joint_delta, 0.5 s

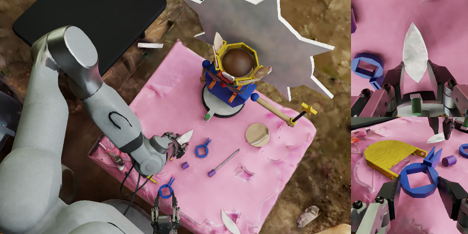R joints -48 55 -81 94 19 20 56, 191 68 42, 71 61 -36, 67 -74 7, 46. L joints -10 -53 105 -110 66 19 53, 369 137 30, 50 -6 -86, 11 99 0, 28. Camera 158 -1 1275, 20 16 -97, 64 -77 0

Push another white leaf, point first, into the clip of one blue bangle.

R507488503511517528482454 L472519486472473481491472
